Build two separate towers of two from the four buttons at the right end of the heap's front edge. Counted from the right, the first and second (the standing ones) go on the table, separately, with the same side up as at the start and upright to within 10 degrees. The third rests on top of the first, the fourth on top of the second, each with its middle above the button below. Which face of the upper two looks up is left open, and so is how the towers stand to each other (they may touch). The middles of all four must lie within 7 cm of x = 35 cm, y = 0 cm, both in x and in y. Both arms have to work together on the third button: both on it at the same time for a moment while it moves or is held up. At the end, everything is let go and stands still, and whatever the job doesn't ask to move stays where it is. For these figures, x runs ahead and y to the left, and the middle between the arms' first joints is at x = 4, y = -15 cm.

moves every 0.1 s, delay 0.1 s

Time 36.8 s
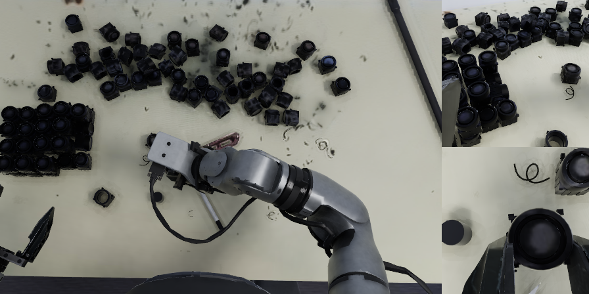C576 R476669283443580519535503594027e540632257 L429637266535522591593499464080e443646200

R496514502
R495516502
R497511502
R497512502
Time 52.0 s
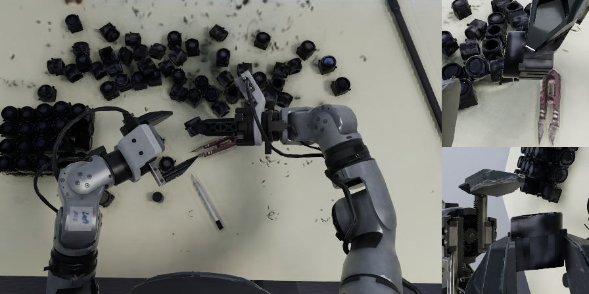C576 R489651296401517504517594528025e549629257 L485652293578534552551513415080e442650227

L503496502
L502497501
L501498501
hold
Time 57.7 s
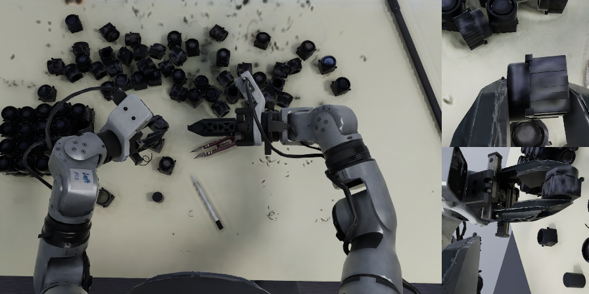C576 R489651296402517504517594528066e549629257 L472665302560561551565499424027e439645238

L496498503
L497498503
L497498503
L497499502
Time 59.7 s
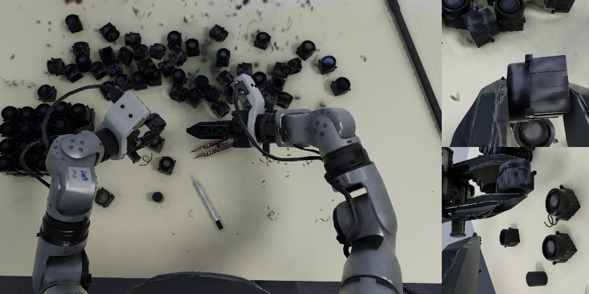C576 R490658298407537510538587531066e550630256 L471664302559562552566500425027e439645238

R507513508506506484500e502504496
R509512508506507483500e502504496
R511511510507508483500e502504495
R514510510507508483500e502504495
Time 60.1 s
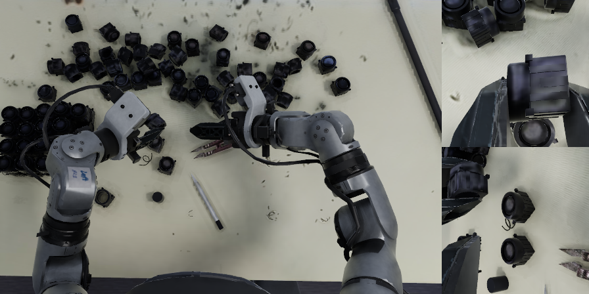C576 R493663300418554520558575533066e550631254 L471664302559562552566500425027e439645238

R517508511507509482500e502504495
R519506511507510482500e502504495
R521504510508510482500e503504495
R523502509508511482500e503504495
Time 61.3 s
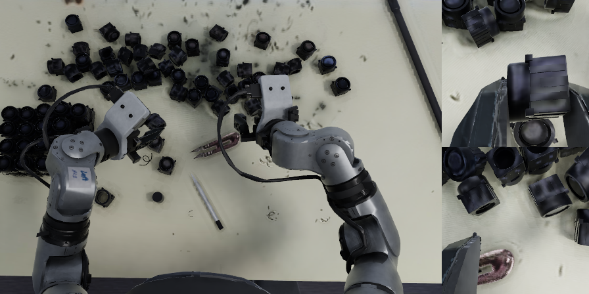C576 R517665306478581554598518512066e553636249 L471664302559562552566500425027e439645238

R521492499504509490500e501503496
R517493498503507492500e501503496
R514494499503506493500e501502497
R510496499502504495500e500501498
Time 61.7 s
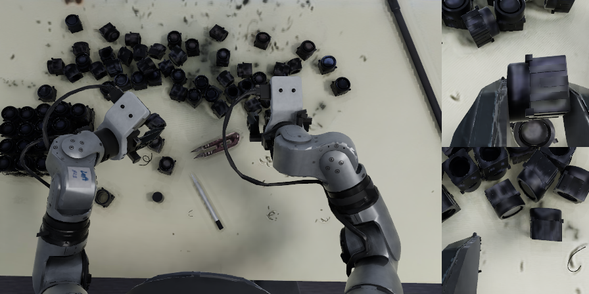C576 R523662305494581558600506503066e553636248 L471664302559562552566500425027e439645238

R507498499501503497500e500501498
R504499500e500501499
R502500500
hold
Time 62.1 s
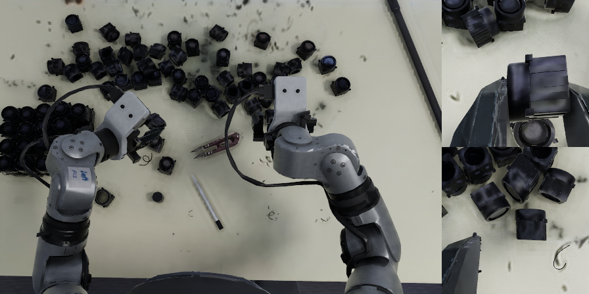C576 R525661305498580559600503500066e553637248 L471664302559562552566500425027e439645238

hold
hold
R500505502501499499482 L498501497
R500510504501498499482 L497502495
R500514506500497499490 L496502494
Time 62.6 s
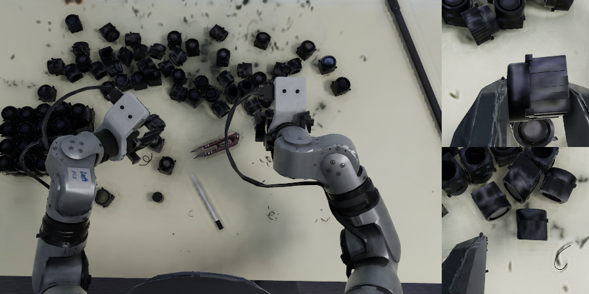C576 R525662305497580560600503500054e553637247 L471665302559562552567499425027e439645238

R500517506499497499500 L496502494
R501514504 L497501495
R501514505500498498500 L498501495
R500515505500497499500 L498502495
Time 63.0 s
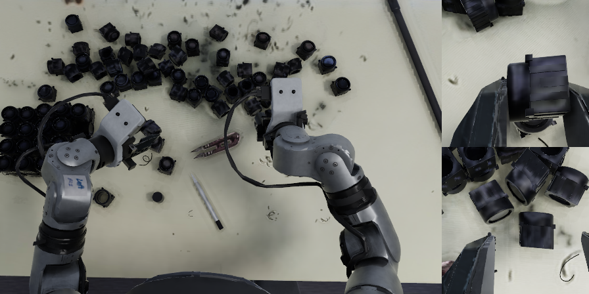C576 R525666307495580559600503504048e553637247 L469666300558562552567500426027e438645235

R501516505 L498502495
R501516506 L500506497
R502517506 L501511499
R501517505 L502515500
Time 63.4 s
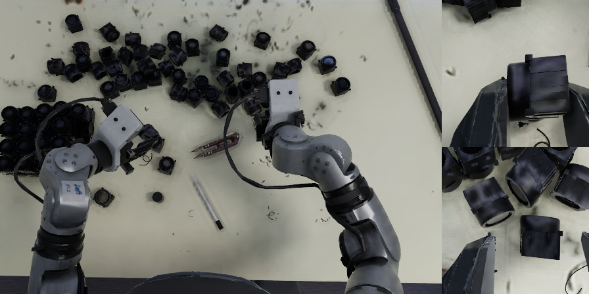C576 R525672309494581559600503506048e553637247 L468667298558562552566500425027e437646232

R500516505 L502517500
R500517504 L502517499
R501512503 L503513499
R501508503 L503509499
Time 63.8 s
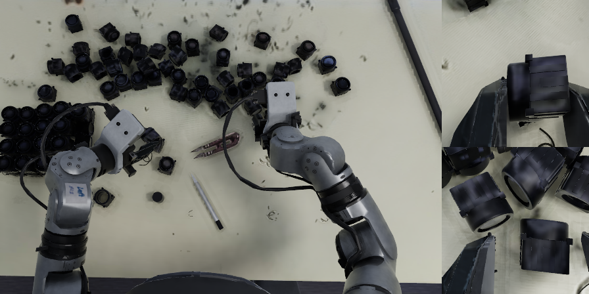C576 R524677310494581559600503506048e552638247 L468672298559562552567500425027e439647231

R501507502 L503508499
R500505501 L503507499
R500503501 L503505499
R500502501501499499472 L503503499499500499524
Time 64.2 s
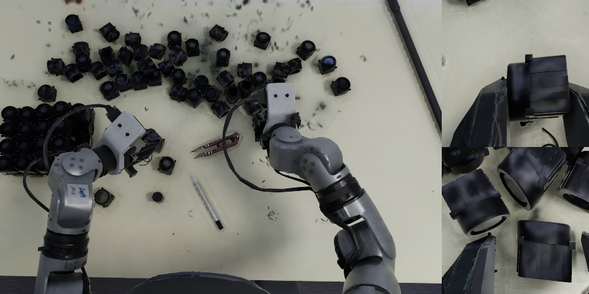C576 R525679310494581559600503506048e552638247 L468674298559562552567500425027e439647230

R500502501501499499472 L503502499499500499524
R500501500500500499485 L503502499499500499515
R501501500500500499495 L502502499
R501501500500500500495 L502502499
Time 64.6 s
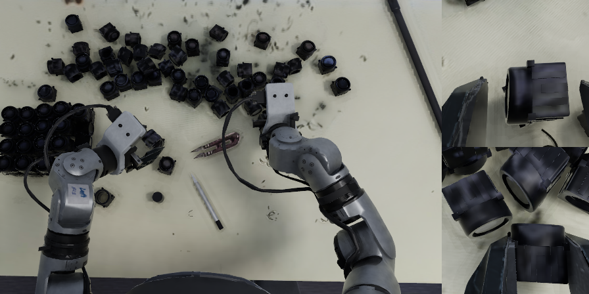C576 R524679311494580560600502506026e551638247 L468674298559562552567500425050e439648230

R501501500500500500495 L502502499
R501501500500500499505
R501498499 L499495499
R501495498 L497488498
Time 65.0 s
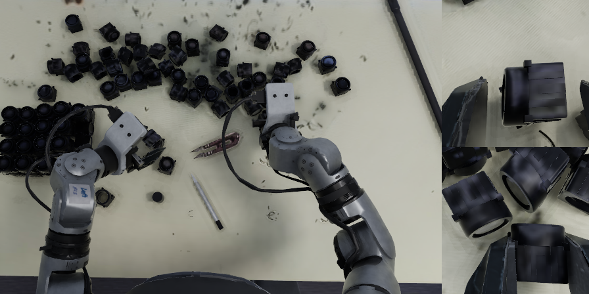C576 R524679311494580560600503506026e551638247 L468675298559562552567499425050e439648230

R500492498 L495483498
R499490499 L494480499
R498491500 L497484500
R498481497 L483471494
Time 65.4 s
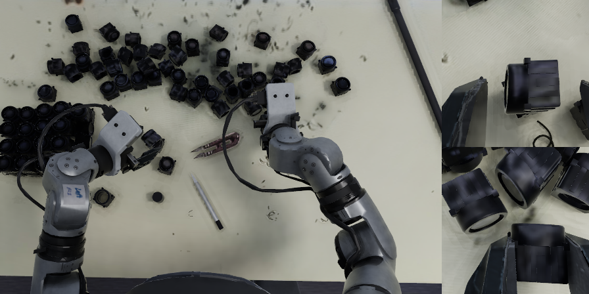C576 R525678310496581559600500506026e552638247 L467671297558563552567499426050e437646230

R499470494 L469458488
R498473494 L471462490
R497483496 L484476493
R497490498 L491486496
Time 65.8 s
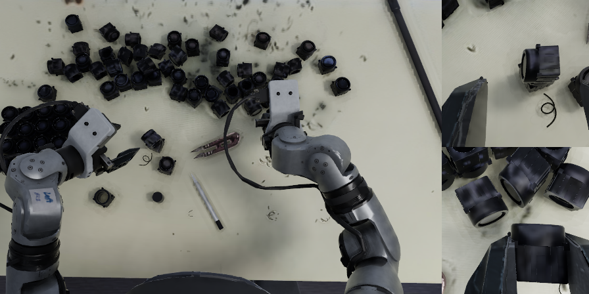C576 R525671308496580559600500506026e553637247 L459660294559562552567500425050e432642230

R499492499 L490489497
R499493499 L491490498
R499493499 L491491498
R498493500 L492492498
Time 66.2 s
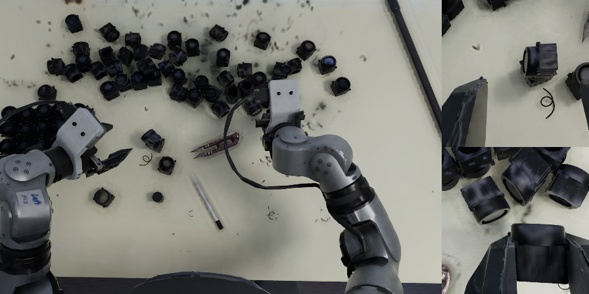C576 R525669308496580559600500506026e553637247 L457657293559562552567499425050e430641229

R499494499 L492493498
R499495500 L493493498
R498494500 L493493498
R499495500 L494494499
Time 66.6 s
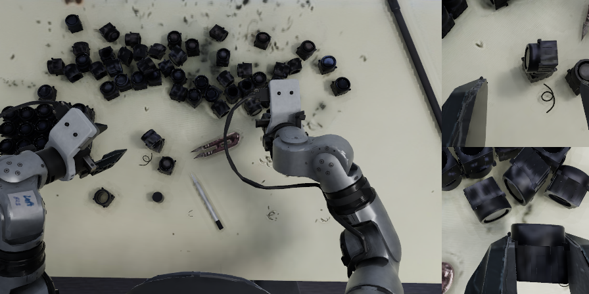C576 R525668307496580559600500506026e553637247 L455655293559562552567499425050e429640229

R499494500 L494494499
R499495500 L494494499
R499495500 L493494498
R499495500 L493494498
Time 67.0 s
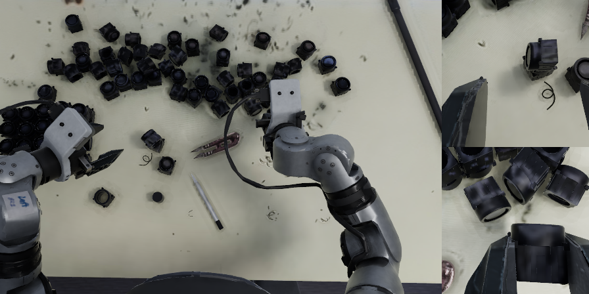C576 R525668307496580559600501506026e553637247 L454654292559562552567499425050e428639229

R499495500 L493494499
R499495500 L494494499
R499495500 L494494499e493492496
R499494500 L493495499e492491495
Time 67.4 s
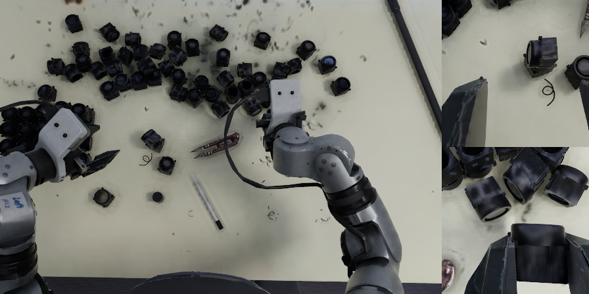C576 R525667307496581559600500506026e553637247 L453652291559562552566499425050e427638229

R499494500 L494494499
R498495500 L496495500
R498496501 L496496501
R499496501 L496498501
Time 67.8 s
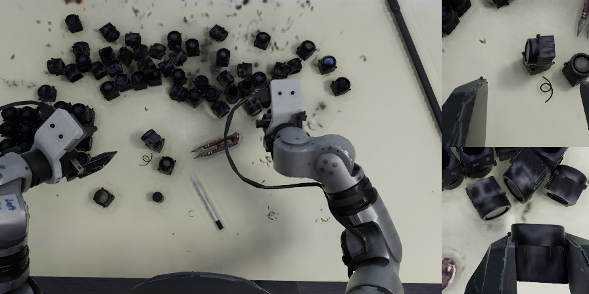C576 R525667306496581559600500506026e554637247 L452652291560562551566498425050e426636228

R498496501 L496498501
R498496501 L496498501
R499497501 L496498501
R499498501 L497498501
L498499500
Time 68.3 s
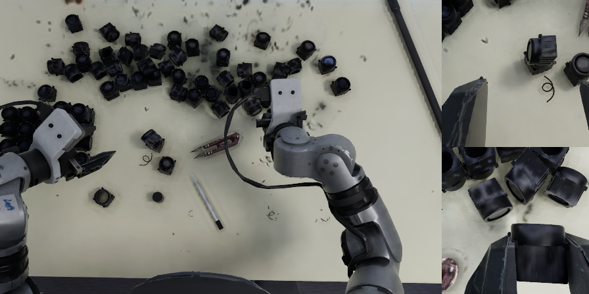C576 R525666307496580559600501506026e554637247 L451651291559562552566499425050e426636228

hold
hold
hold
hold
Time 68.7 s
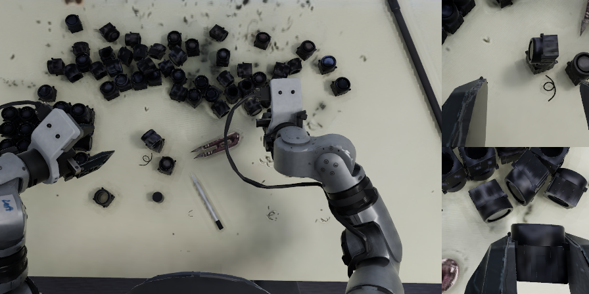C576 R525666307495580560600501506026e554636247 L451651291559561552567499425050e425636227

R497499500500498501500e500499501
R487498500501493501500e499498503
R474496500503486502500e497497506
R461495497504479502500e495496508
R452495493505474501500e493494510
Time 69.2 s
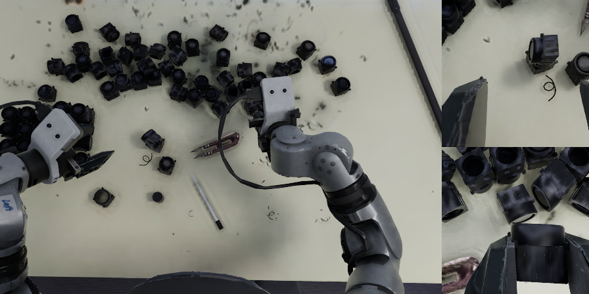C576 R520664307488579560599504514026e553636248 L451651291559561552567499425050e425636227

R444496486504469501500e492493512
R442498479503465500500e491492513
R444501471502463499500e490492512
R449504465500463498500e490491512
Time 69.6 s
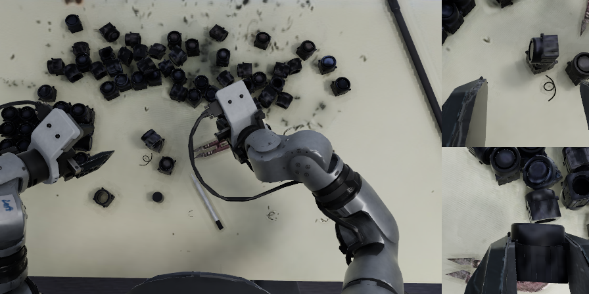C576 R499661303462574555585504553026e551632253 L451651291559561552567499425050e425636227

R456506461499464497500e491491511
R465509460498467495500e491491510
R475510462498471494500e492492508
R483510467497476494500e493493507
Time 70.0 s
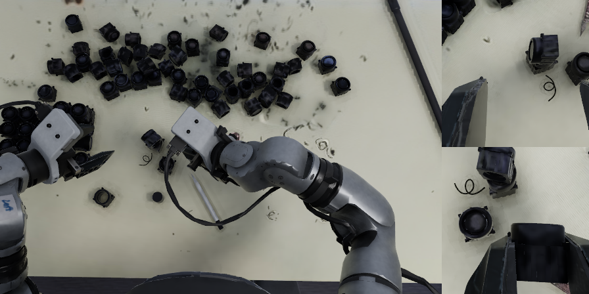C576 R485662292446576536558503581026e548629257 L451651291559561552567499425050e425636227

R490509474497481495500e495495505
R494507483498488497500e496498503
R497504492500495498500e498500501
R498502498
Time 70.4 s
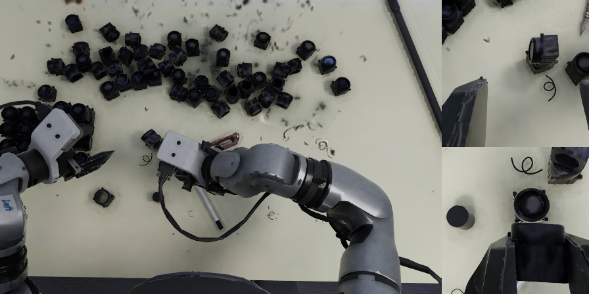C576 R480664282443580519536503593026e546627260 L451651291559561552567499425050e425636227

hold
hold
hold
hold
hold
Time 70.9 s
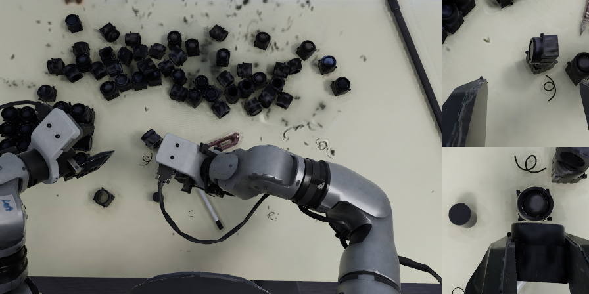C576 R480665282443580519535502594026e546627260 L451651291559561552567499425050e425636227

hold
hold
hold
R495501503
R489503505
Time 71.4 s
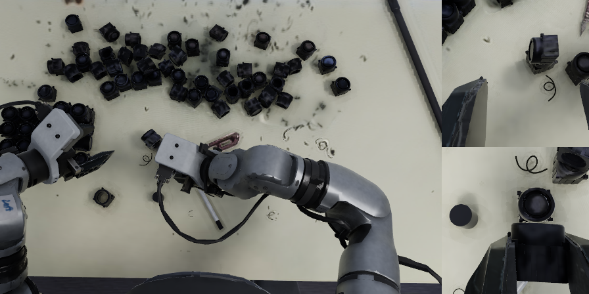C576 R480665282443580519535502594026e545627260 L451651291559562552567499425050e425636227

R488504505
R490506505
R490508506
R489509507
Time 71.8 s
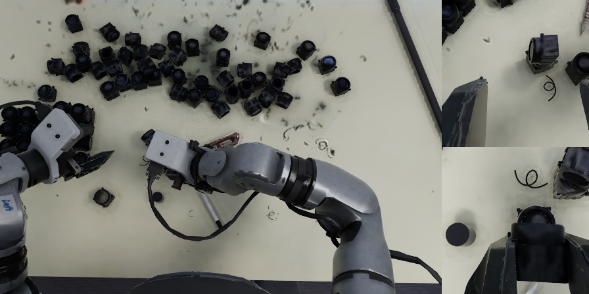C576 R476666284443580520535502594026e542627261 L451651291559561552567499425050e425636227

R490511505
R492513504
R496510503
R498508502
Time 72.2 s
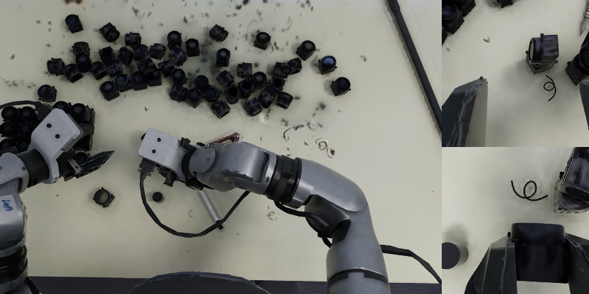C576 R472670285443580520536502593026e538628261 L451651291559561552567499425050e425636227

R500507500
R501506500
R500504498
R500502499499499500522
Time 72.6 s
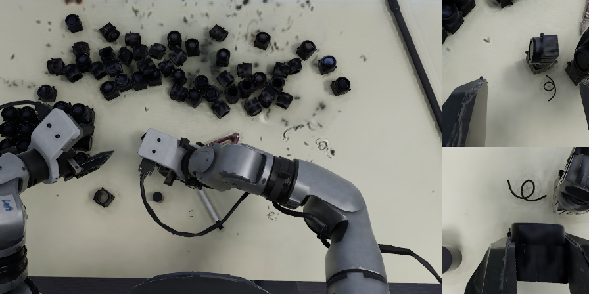C576 R472672286444580520536501593026e538628261 L451651291559561552567499425050e425636227

R500502499499499500522
R500501499499500500514
hold
hold
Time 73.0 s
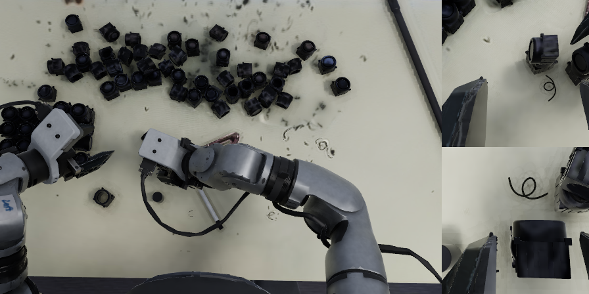C576 R472672286444580519535502594046e538628261 L451651291559561552567499425050e425636227

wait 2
R502493499
R505486499
R514473498
R523463500
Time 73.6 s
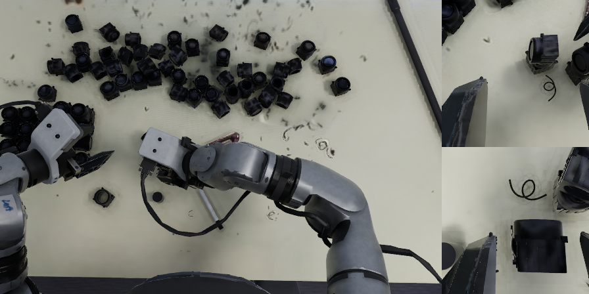C576 R473670286443580520535502594047e538628261 L451651291559561552567499425050e425636227

R526462499
R524466496
R515479496
R506490497
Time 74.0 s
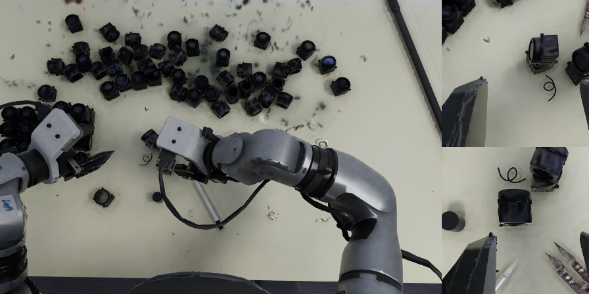C576 R482658286444580520536502593047e546622262 L451651291559561552567499425050e425636227

R500497499
hold
hold
hold
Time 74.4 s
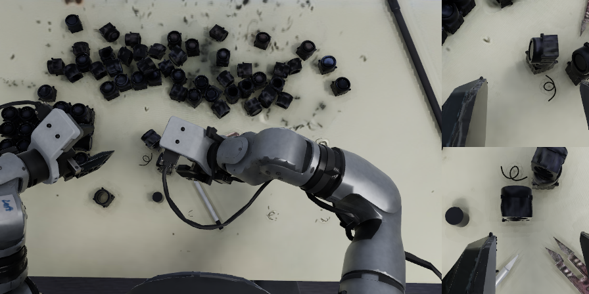C576 R483656285443580519535502594047e547622262 L451651291559561552567499425050e425636227

hold
hold
hold
hold
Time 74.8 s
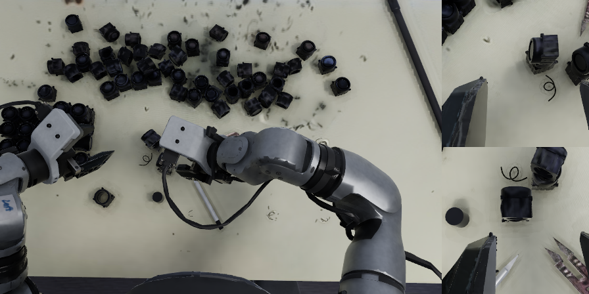C576 R483656285443580519535502594047e547622262 L451651291559561552567499425050e425636227

hold
hold
hold
hold
